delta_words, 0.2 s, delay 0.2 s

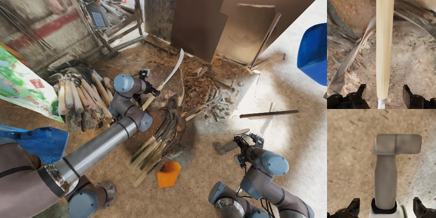R 437 798 80, 13 94 30, -41 -23 88, 87. L -86 666 432, 35 83 43, -73 -5 68, 64. Camera 875, -4 92 40, 100 4 0

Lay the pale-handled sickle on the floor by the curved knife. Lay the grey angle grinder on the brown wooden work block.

R right 7 down 60 away 18 tipaway 0 L right 16 down 39 away 19 tipaway 0 close 1
